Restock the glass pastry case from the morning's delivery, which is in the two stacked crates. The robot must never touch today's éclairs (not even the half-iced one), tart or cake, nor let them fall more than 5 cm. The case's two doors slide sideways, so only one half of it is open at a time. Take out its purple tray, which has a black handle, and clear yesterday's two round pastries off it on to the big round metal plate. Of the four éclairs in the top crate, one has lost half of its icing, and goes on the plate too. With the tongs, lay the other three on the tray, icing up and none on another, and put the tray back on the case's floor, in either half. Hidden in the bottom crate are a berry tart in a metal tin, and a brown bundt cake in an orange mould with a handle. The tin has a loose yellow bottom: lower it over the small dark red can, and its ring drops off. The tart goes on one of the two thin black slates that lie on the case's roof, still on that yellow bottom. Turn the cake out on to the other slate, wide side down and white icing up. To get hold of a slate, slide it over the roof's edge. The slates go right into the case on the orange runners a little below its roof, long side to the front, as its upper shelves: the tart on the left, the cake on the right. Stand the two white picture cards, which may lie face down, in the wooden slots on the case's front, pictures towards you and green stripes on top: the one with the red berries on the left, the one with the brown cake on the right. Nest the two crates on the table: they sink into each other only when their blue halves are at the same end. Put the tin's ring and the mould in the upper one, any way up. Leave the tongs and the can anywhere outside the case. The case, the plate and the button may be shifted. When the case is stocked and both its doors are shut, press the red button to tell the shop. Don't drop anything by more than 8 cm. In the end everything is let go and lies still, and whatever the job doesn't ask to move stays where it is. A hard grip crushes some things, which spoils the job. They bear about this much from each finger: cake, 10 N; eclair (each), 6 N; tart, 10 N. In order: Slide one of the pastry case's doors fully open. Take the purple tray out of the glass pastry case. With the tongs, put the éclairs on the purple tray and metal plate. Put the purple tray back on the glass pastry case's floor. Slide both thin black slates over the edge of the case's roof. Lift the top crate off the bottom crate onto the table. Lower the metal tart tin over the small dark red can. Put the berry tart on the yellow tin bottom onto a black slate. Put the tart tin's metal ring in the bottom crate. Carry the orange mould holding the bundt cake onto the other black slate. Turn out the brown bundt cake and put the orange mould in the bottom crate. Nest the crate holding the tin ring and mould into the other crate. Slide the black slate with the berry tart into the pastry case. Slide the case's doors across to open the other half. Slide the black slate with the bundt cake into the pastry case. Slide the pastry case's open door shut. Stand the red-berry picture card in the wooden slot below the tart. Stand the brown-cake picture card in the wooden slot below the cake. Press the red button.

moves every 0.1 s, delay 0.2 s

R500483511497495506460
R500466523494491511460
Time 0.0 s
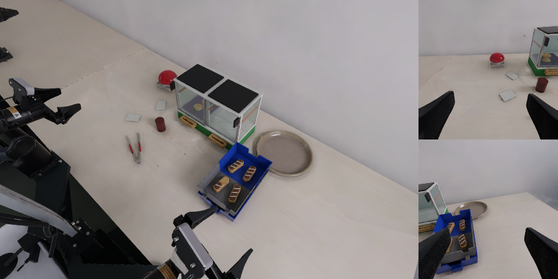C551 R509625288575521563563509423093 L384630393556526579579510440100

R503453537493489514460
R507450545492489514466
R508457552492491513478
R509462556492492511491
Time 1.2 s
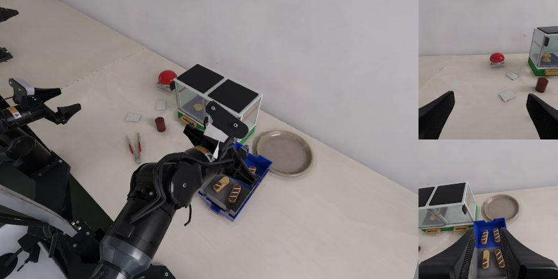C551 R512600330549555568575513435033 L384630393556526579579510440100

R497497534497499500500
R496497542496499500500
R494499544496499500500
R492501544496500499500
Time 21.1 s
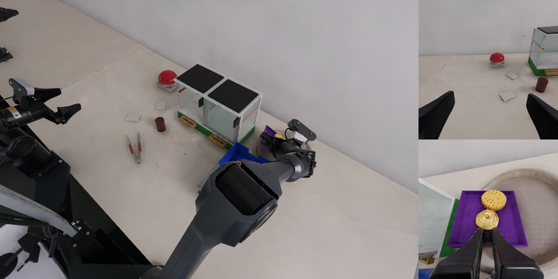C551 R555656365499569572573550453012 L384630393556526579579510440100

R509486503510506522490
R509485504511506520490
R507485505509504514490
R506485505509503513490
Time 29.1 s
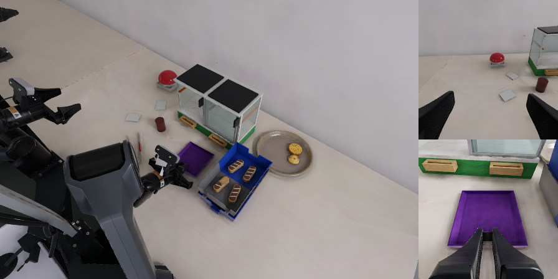C551 R476672356547554570583500444012 L384630393556526579579510440100

R500501502
R500501502
R500501502
R500501502
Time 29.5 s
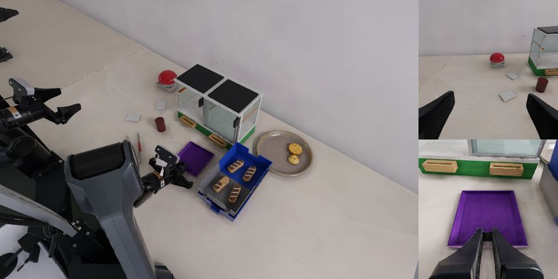C551 R476672357547553570583500444012 L384630393556526579579510440100

hold
hold
hold
hold
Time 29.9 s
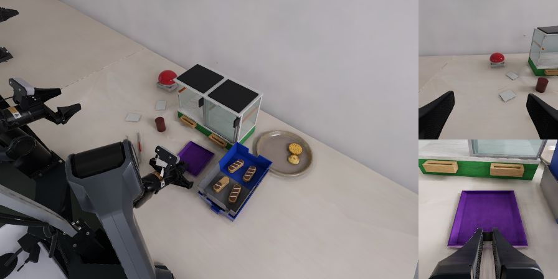C551 R476672357547552571583500444012 L384630393556526579579510440100

R499500500500500500540
R499500500500500500540
R499499500501500500536
R499498501501500500517
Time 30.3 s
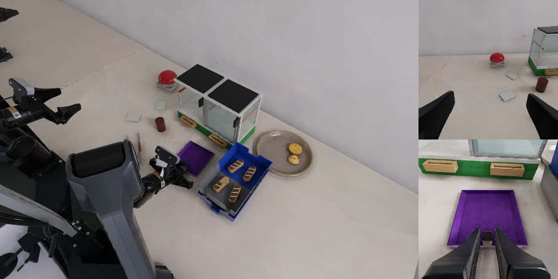C551 R477673357547553571583500444039 L384630393556526579579510440100

R500498501
R500498500
R500498500
R500498501
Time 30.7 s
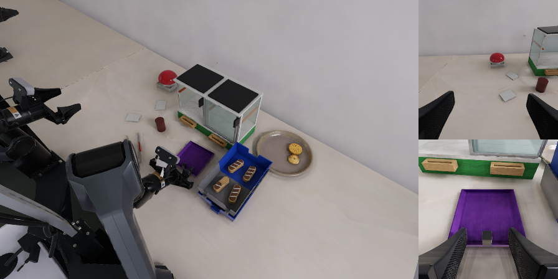C551 R476673357547553571583500444055 L384630393556526579579510440100

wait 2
R493484492501497500500
R485470483501495501500
R483471484500488502500
R484482489498482502500
R483496494496477502500
R479501497495475502500
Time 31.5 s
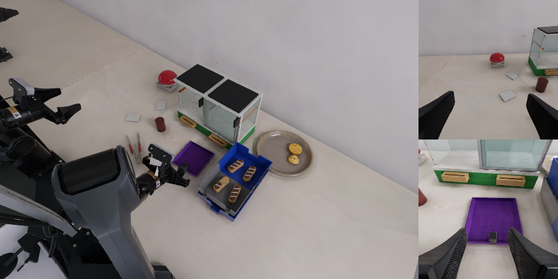C551 R471663354536551578590502457055 L384630393556526579579510440100

R470502504495475503500
R462503510496476503500
R471503507497483503500
R471501511498485502500
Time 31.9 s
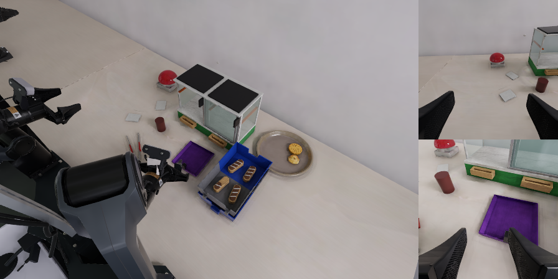C551 R463663355515554583598503480055 L384630393556526579579510440100

R468501516498486502500
R466501518498485502500
R463504518497484501500
R461505516497483499500
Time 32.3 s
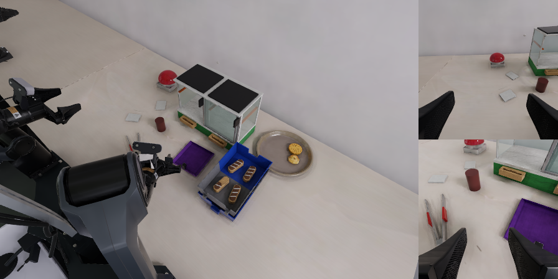C551 R452662361498554584600506499055 L384630393556526579579510440100

R467505513497485499500
R471505510497486498500
R473505508497487498500
R476505507497489498500
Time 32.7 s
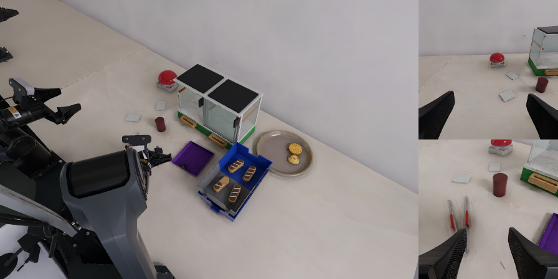C551 R443662366486554583599505513055 L384630393556526579579510440100

R484505503497493498500
R487505502497494498500
R488505502497494498500
R488505502498494498500
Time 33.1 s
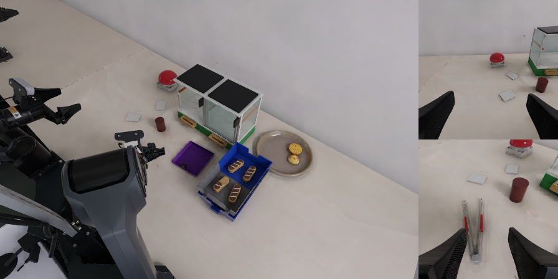C551 R437662368479555581597503523055 L384630393556526579579510440100

R488505502498494498500
R491505500498496499500
R492505501498496499500
R492504501498496499500
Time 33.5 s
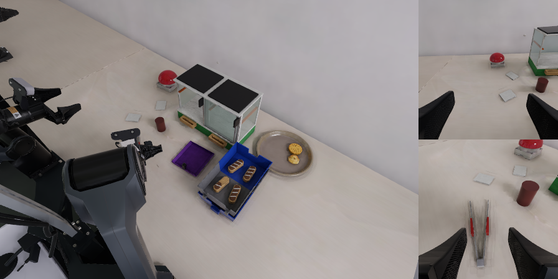C551 R434663369475556579596501529055 L384630393556526579579510440100

R491504502497496498500
R493504501497497498500
R496505499497498499500
R498505498
